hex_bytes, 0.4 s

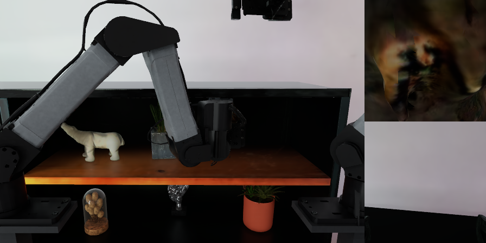R 180 -117 725, -12 22 97, 99 1 12, 98. L 113 181 719, 20 0 98, 98 -4 -20, 77. Camera 494, 0 22 98, 100 0 0

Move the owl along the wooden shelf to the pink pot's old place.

80080080080080080001376766F7DB83C7908D5A14
